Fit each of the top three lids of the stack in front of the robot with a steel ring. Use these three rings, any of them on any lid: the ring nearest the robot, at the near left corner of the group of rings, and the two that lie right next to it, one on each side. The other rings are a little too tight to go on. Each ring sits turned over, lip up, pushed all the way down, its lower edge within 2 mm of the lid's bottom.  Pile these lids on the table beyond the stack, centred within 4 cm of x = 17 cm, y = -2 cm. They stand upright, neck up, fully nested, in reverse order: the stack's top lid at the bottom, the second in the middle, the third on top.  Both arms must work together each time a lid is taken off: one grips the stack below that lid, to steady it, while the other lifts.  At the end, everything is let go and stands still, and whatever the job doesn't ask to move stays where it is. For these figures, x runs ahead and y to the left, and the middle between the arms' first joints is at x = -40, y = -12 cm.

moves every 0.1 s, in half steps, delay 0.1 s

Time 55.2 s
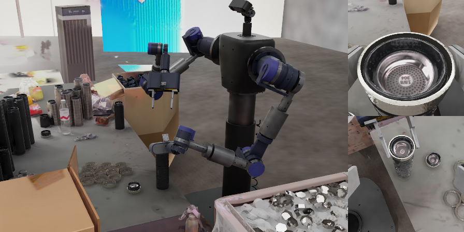C520 R486650689494579438400500508084e474658784 L486689665476536590597501525068e586687610

L500504500
L502504501
L502502501500502506500
L502502501498504510500
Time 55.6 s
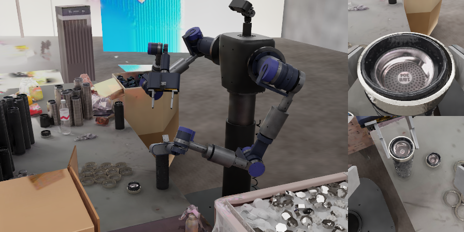C520 R486650689494579438400500508084e474658784 L486690665476536590597502525068e586687610

L502504501497504509500
L502504501497502509500
L500504500497502508500
L500506500498502506500
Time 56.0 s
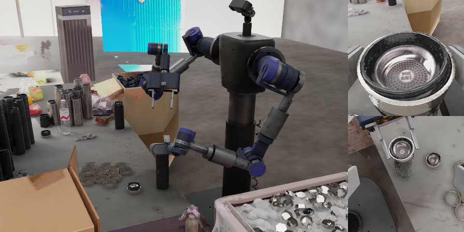C520 R486650689494579438400500508084e474658784 L486690665475535590597509523068e587688610

hold
L500502500501500496500
L500502500503498491500
L500504500503496491500
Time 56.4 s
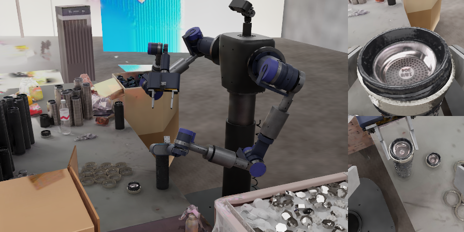C520 R486650689494579438400500508084e474658784 L486691665475536590597509523068e587688610

L498504499503496491500
L499504497502496490500
L498504499501496492500
hold
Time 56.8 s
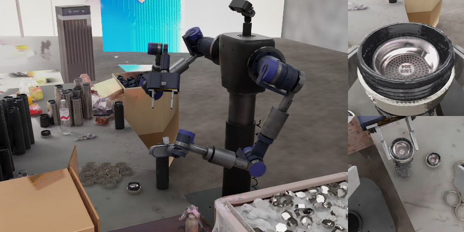C520 R486650689494579438400500508084e474658784 L486692665475536590597502525068e587688610

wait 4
L501502498
L500504500
L500504500
L500504500
L500504500
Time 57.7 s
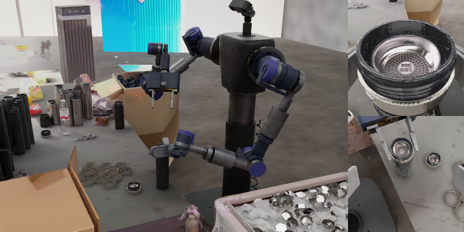C520 R486650689494579438400500508084e474658784 L486693665475536590597500526068e587688610

L500504500
hold
L500502500500500500520
L500502500500500500520
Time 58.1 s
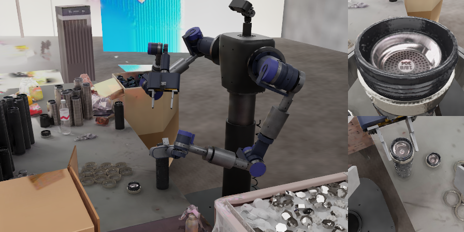C520 R486650689494579438400500508084e474658784 L486693665476536590597500526074e588688610

L500500500500500500507
hold
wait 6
L496528494e498502523
L497582490e494504564
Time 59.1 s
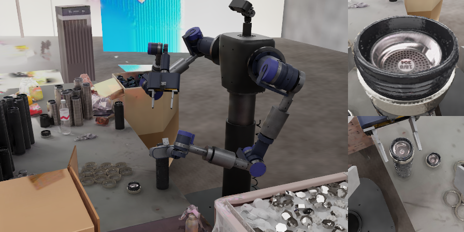C520 R486650689494579438400500508084e474658784 L486695664475536590596501526087e588688612

L504590501e496504571
L506544506e498500535
L503506503
hold
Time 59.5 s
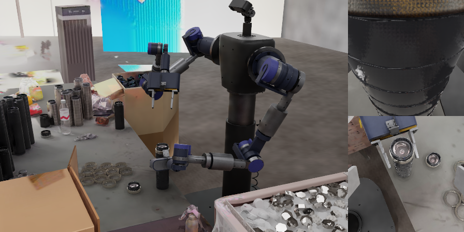C520 R486650689494579438400500508084e474658784 L486708665475536590596500526087e587688621

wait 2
R499512485e510508497
R497542444498496495500e535526491
R496586405496492492500e567548486
R497626390499494496500e589558483
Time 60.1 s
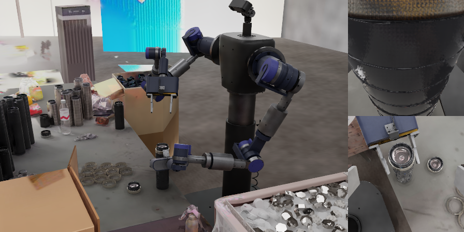C520 R485656680497578437400501506084e479662784 L486708664475536590596500526087e587688621

R504650400502494501500e595554485
R515642423503492503500e584544490
R516596457503494503500e555526494
R509536486e522510497
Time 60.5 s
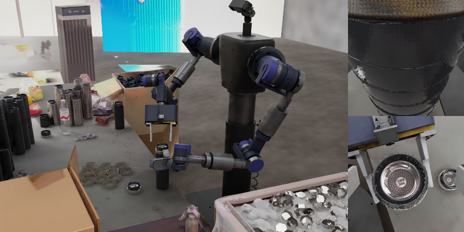C520 R485685662500579438400500501084e496672781 L486708664475536590596500526087e587688621

R501504498
hold
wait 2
R500500500500500500495 L500500500500502500495
R500500500500500500495 L498500499500502500495
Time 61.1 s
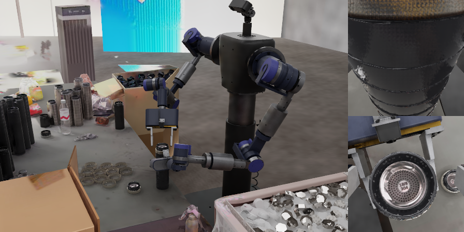C520 R486687661500579438400500500084e498673781 L486708664475536590596500526087e587688621

R500500500500500500490 L498500499500500500490
R502500501500500500490 L499500502500500500490
R501500498500500500490 L499500502500500500490
R500502500500500500490 L500500500500500500490
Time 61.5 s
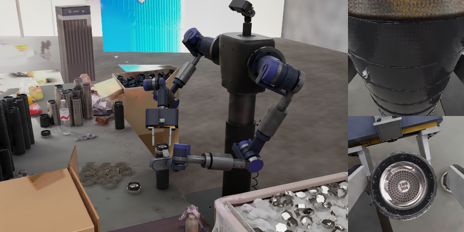C520 R486687660500579438400500500067e498673781 L486708664476536590597500526071e587688621

R500500500500500500490 L500500500500500500490
R500500500500500500490 L500500500500500500490
R500500500500500500490 L500500500500500500490
R500500500500500500495 L500500500500500500495
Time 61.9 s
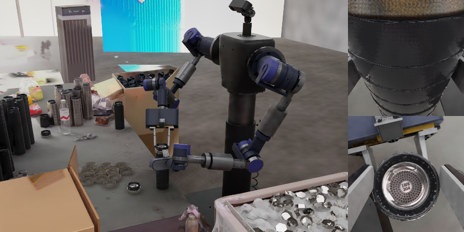C520 R486687660500579438400500500056e498673781 L486708664476536590597500526064e587688621

R500500500500500500495 L500500500500500500495
R500500500500500500495 L500500500500500500495
R500500500500500500505 L500500500500500500505
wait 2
R500496500
R503490497
R503486499
